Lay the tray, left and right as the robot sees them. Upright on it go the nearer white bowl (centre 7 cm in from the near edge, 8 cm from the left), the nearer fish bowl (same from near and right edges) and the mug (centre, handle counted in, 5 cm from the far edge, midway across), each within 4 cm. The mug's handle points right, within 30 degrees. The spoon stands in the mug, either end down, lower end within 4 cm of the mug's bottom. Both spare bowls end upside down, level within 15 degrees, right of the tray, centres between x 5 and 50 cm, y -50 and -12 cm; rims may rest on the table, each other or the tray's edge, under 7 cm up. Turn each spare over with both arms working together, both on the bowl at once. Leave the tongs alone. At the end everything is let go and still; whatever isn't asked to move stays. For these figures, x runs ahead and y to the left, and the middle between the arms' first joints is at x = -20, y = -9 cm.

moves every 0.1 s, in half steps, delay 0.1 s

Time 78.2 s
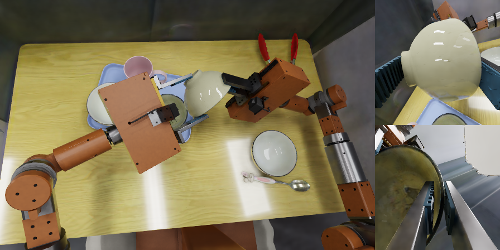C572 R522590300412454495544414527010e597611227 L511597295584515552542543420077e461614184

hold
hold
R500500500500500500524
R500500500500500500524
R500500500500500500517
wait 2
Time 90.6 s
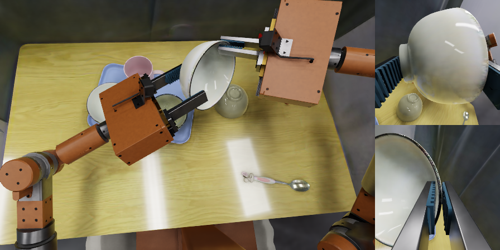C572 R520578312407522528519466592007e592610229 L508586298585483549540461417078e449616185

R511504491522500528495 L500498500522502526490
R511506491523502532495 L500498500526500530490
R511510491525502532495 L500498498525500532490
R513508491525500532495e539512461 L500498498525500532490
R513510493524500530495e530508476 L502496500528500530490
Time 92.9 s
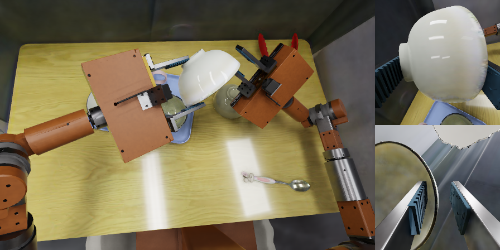C572 R525579307421441517554445564029e596612218 L508587297585518549539541418077e439617196

hold
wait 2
R506502499
R512506495
R521508488
R528508482
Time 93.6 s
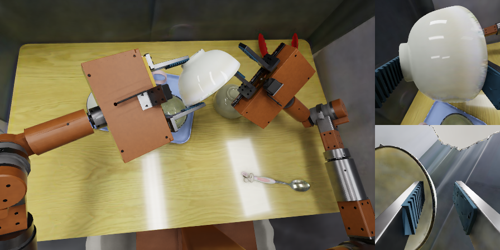C572 R527579306421441516554445564033e596613217 L508587297585518549538542418077e439617196

R533496471 L498498502
R535484461 L494498501
R530466450 L490500503504502502490
R523450446 L490502505506502504490
R514444449 L498518498513508513490
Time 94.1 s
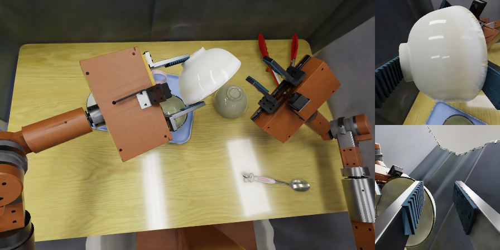C572 R535574297421441516555445564033e600614207 L508586298586518548537543418077e437616197

R508444453 L509534491522516522490
R503458464 L526556480531524533490
R502474478 L541574469541528540490
R501486490 L554588460544532544490
R500496498 L562598455546536548490e471496512
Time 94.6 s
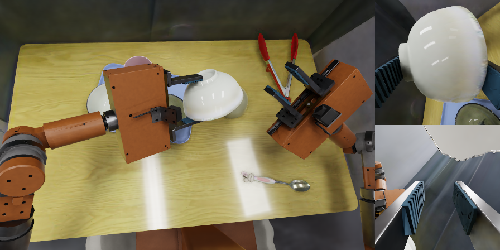C572 R537563287421441516554445563033e600614198 L514600293587530538504573432077e428616200

L564600455546534546490e481498510
L562602455545532542490
L552602460535528535490
L543600468528522528490
L532586477518514520490
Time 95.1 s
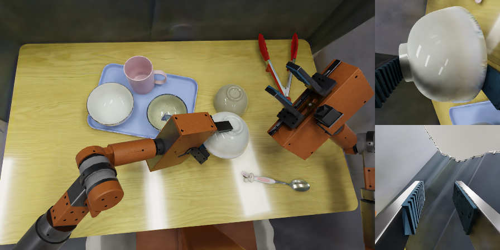C572 R537563287421441516554445563033e600614197 L529628282581551529456585471077e425616200

L521574484511510513490
L511556491505506506490
L502538496
L498522498
L498510500
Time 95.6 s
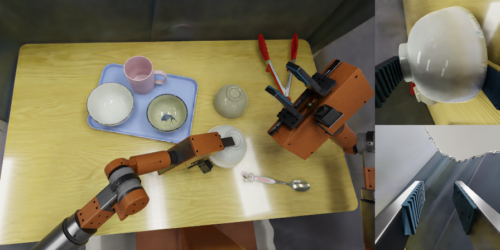C572 R537563287421441516554445563033e600614197 L533644279578555528448583481077e426616198

hold
hold
hold
hold
R495506492499498494510 L500500500500500500514
R489510485497494490510 L502500500500500500512
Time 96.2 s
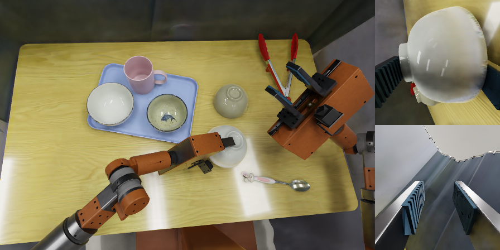C572 R537563287420442516553445564036e601614197 L533644279579555528448583481078e426616198

R480514472496488482500 L496502498500500500509
R473522464494484475500 L492500497
R464528449493478467500 L486500495
R455536438489474459500 L483500492
R456538432490472455500 L477500490
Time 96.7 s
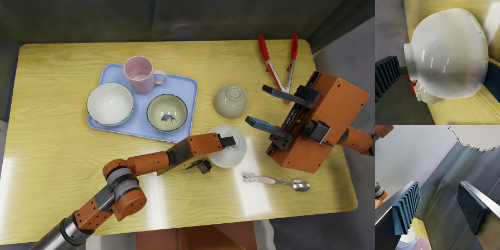C572 R529570277407464506528440575043e609616198 L532643279579555528449584481089e424616198

R456540430488470453500 L471498489
R469544437486476451500 L467482489
R481548446486482451500 L467468489
R498554456486488449500 L463452489500500504500
R513558465486494447500 L459440490499500508500
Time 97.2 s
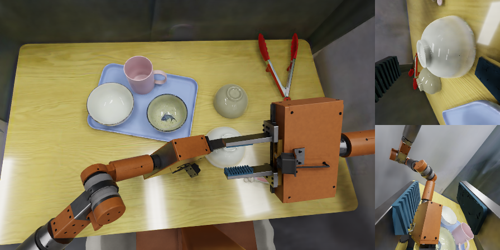C572 R520584260401511487483450585043e617617208 L523638276579555528448584482089e417614196

R528560472484500446500 L449426492501500516500
R538564479485504444500 L438420493500500524500
R546568484486508447500 L430426496499500530500
R551568490488514449500 L424432498499500534500
R560574497488520451500 L434446498499500532500
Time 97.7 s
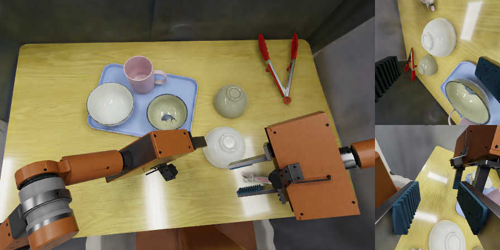C572 R531603254420558485467478592043e618616219 L506620273564572527431569479089e414612207

R564574499490524453500e510500501 L444458501500500528500
R572580504492530455500 L462472501500500518500
R578582509493534459500 L478480502501500510500e524498524
R578580509493534461500 L490490501e532506505
R573576510495534461500e475504442 L502494502
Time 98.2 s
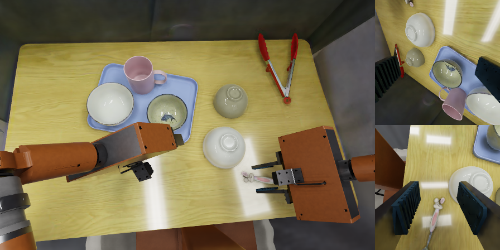C572 R550624257449586498490496599043e621617216 L493612272548584526418553479089e416609223

R562562507497528468500e459502438
R544548502496524478500
R532534503497516484500 Le523508490
R520522500497508490500e474498474 Le527510486
R510510501498504496500e472498478
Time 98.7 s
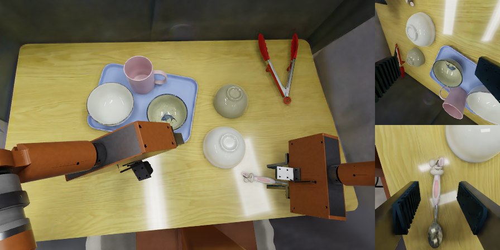C572 R565638259472596504512499599043e618617206 L494612272548584526418553479089e419610222

hold
hold
hold
hold
hold
hold
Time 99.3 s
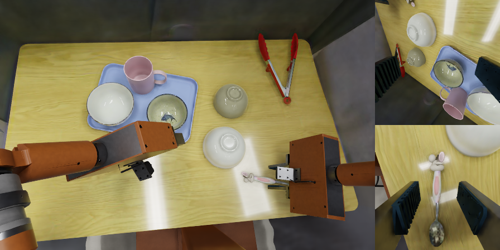C572 R565639258473596503513500599043e615617203 L494612272548584526418554479089e420610221

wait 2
R498512500
R498522498
R502542496500502498500
R500558498e508496456
R502554496e503496460
